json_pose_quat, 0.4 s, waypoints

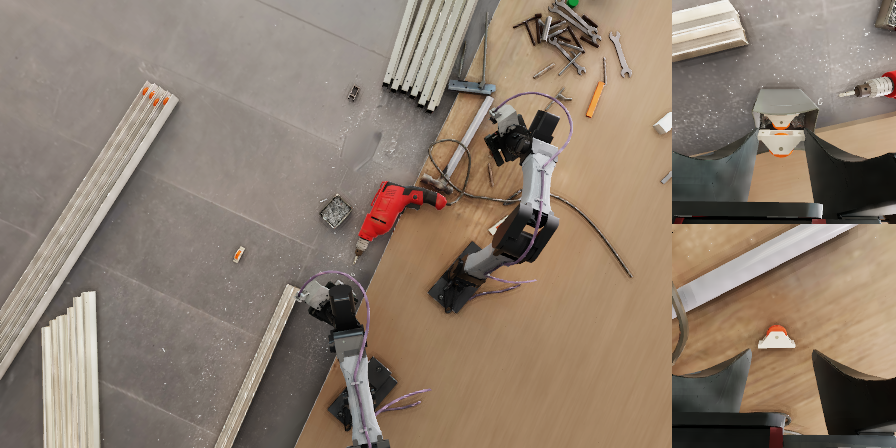R 162 -599 58, 43 -17 -88, -25 -97 7, 70. L 240 67 114, 47 -4 -88, 7 -99 8, 50. Camera 340 -57 1449, 3 -3 -100, -75 -66 0
{"right": {"position": [0.162, -0.599, 0.058], "rotation": [0.062, 0.964, -0.116, 0.232], "gripper": 0.070}, "left": {"position": [0.240, 0.067, 0.114], "rotation": [0.030, 0.970, 0.044, 0.239], "gripper": 0.050}}

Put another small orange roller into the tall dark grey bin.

{"right": {"gripper": 0.071}, "left": {"position": [0.242, 0.065, 0.119], "rotation": [0.032, 0.965, 0.048, 0.257], "gripper": 0.037}}
